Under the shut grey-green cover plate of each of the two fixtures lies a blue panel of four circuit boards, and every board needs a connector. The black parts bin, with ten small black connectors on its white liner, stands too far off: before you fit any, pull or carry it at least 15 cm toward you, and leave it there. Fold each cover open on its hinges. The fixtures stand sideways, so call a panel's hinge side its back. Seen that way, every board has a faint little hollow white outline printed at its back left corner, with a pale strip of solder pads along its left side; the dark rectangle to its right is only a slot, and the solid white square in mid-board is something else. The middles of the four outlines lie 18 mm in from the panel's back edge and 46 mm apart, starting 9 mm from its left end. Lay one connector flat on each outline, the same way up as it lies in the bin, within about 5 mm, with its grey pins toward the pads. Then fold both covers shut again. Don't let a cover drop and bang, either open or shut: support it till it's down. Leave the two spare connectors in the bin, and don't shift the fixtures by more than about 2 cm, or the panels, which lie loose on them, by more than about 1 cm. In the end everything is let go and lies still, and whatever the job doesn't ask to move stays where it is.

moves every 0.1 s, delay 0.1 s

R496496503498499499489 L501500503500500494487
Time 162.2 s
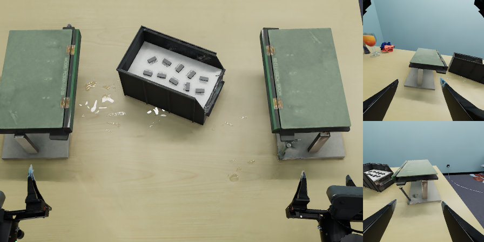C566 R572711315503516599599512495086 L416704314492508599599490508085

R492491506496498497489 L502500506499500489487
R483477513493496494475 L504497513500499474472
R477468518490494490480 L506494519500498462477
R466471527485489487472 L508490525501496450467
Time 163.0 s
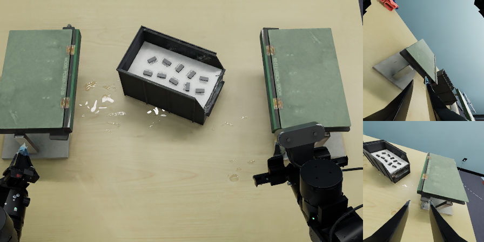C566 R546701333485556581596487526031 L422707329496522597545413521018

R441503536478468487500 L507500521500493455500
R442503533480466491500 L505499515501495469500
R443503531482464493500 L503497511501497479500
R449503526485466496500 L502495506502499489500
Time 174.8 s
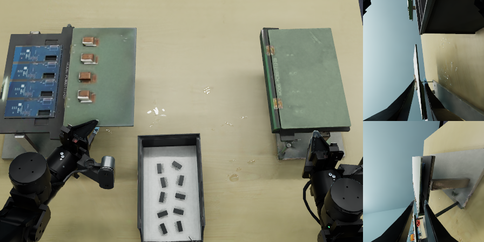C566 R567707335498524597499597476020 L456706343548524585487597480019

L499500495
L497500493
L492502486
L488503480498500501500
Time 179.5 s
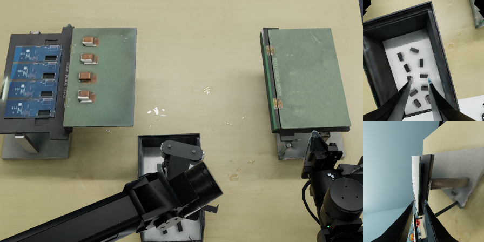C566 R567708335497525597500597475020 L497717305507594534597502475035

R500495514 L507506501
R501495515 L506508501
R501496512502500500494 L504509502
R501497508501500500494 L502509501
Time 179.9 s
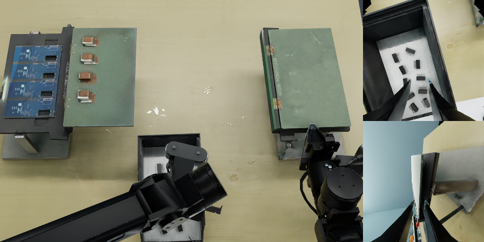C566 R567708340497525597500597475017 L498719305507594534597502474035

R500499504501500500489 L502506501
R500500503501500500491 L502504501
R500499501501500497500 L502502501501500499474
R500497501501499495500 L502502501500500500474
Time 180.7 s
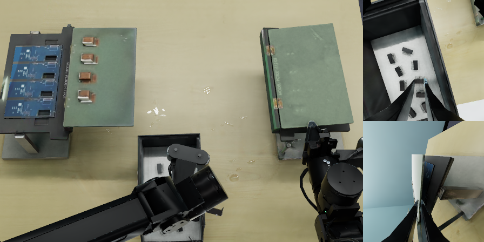C566 R566705341498524597522595477005 L499721305507593535597502474019

R490477501502495455500 L498482504
R486474501503494449500 L496472508
R479475501506493443500 L488464516500499499490
R474476502508492440500 L482461521500499500490
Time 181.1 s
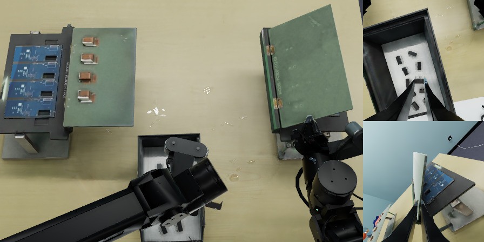C566 R563697341506518598574566484005 L497712308507593535597502476019

R468480502510490439500 L473466531501498500490
R465485502512488438500 L468472537501498500490
R465493500513487437500 L460480547501497500490
R464498499513485437500 L457486553501497499490
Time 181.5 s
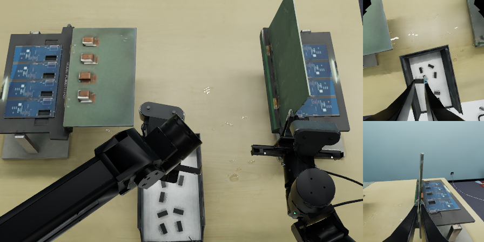C566 R551692341499501600600495501003 L484702323504593537598503482019

R466504499512482439500 L454493557502497499490
R467509499511481440500 L455497559502498499490
R471513498509481445500 L456499562502498498490
R476515498507483449500 L456498563503497498490
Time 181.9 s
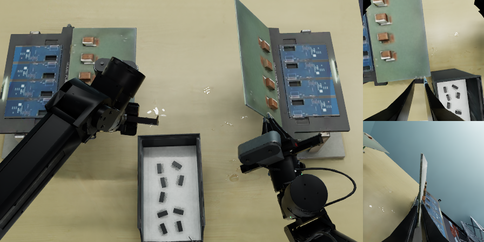C566 R540696341474498597566427517005 L463701346501592538599503490019

R481516498504484456500 L456497563504497498490
R485516498503486461500 L457497562504498498490
R488514498502488468500 L460497557503498498490
R490512499501490472500 L463498551502498499490
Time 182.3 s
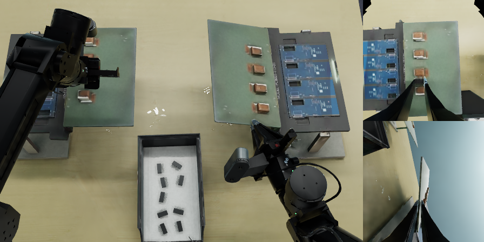C566 R536704341461514591513403521005 L442701372499591542600502499019

R492509499500491478500 L469502542502499499490
R493507498500492483500 L473506535502500499490
R493503498501494489500 L481509528501500498490
R493503498500495493500 L485510524501500498490
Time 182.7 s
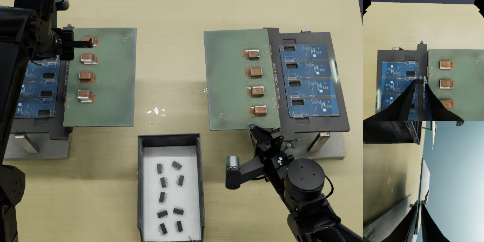C566 R535706341460521589493402520006 L430705385497590543600502502019

R494502499499496496514 L492508515
R494501498499496498500 L495504510
R496500499499497500505 L500498506
R498499500 L502497503
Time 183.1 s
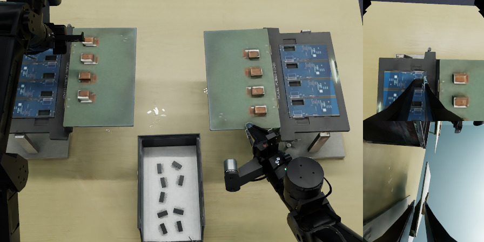C566 R534707340457523587489403520017 L428707388497590543600502503019

R500499497 L503497501
R502499494 L503497502
R506500485 L502497502
R508501478498500500500 L503497502
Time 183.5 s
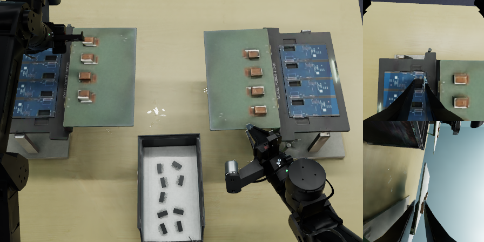C566 R535706338457522588489402519017 L428707388498590543600501502019

R509498477493500498512 L502497501
R510496478489500496512 L501498501
R507499483488500496514
R504501487489499496508
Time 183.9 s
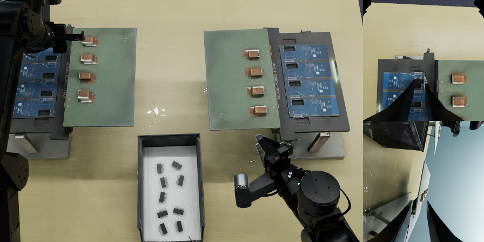C566 R539702330458529586486404526031 L428707388499590543600501501019

R502503493492500497500
R501502497496500499500
R501502499
hold
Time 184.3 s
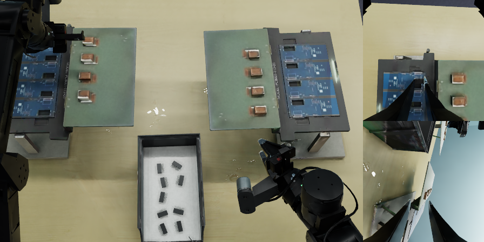C566 R540703328459536584483407531035 L428707389499590543600501501019

hold
R492500499495500501500 L499503501
R485500499490500502500 L498505501
R468502497478501503500 L496508501
R455504495467502503500 L495507502
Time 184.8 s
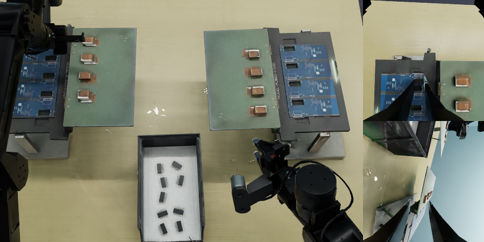C566 R533703328457546578483411543035 L428710389499591542600501501019

R443507492457504502495 L496505502
R438510490452506501495 L498504502
R437513487450508499500 L500503501
R438514485450509498500 L500504499
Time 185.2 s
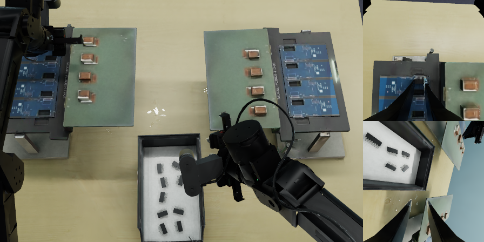C566 R504704327461584538486453587031 L427712390499590545600500501019

R449520483457508497500 L500504498500499500514
R460524483464507497500 L500504498499499500512
R476524486475505497500 L499502497498499501507
R486522490484504498500 L499501497
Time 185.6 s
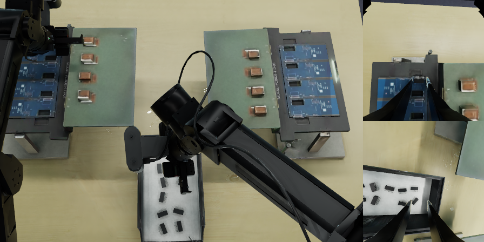C566 R490712323467594508492489599031 L427712390500589545600499501030

R494515493492502499500 L499498497
R497509495496501500500 L499496497
R499503495 L499492495
R499502495 L500490494
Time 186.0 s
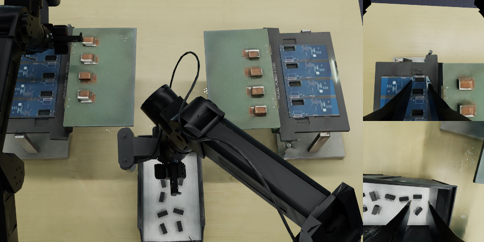C566 R489716322468595503494494600031 L427709390500589545600500501030

R499501495 L500491491
R499501496 L499495488
R499501496 L499497489
R499501496 L500494493
